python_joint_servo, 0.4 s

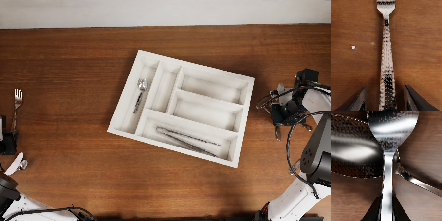R joints -19 114 72 -47 -1 -19, 340 -364 13, 2 1 -100, -1 -100 -1, 11. L joints 56 116 60 -3 35 48, 315 559 14, 70 3 -71, 0 -100 -4, 38. Camera 32 29 912, 37 0 -93, -2 -100 0
right.servo_j([-0.336, 1.998, 1.264, -0.813, -0.019, -0.338])
right.gripper.move(0.011)
left.servo_j([0.983, 2.020, 1.052, -0.052, 0.607, 0.844])
left.gripper.move(0.038)

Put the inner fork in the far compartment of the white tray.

right.servo_j([-0.338, 1.907, 1.385, -1.012, 0.003, -0.377])
right.gripper.move(0.000)
left.servo_j([0.974, 1.874, 1.180, -0.391, 0.532, 0.927])
left.gripper.move(0.039)
